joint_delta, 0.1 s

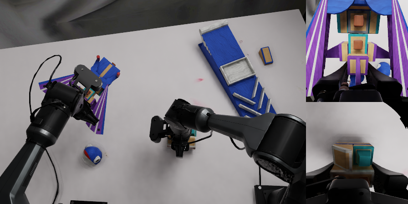R joints 50 110 -68 -3 52 -27, 224 -33 39, -1 -2 -100, 98 -19 -1, 63. L joints -14 82 -66 22 66 15, 305 265 216, 36 23 -90, -60 -68 -42, 31. Camera -4 -1 843, 42 6 -91, -8 -99 -10

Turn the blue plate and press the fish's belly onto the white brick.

R504504471503520621459 L504502504497500505469
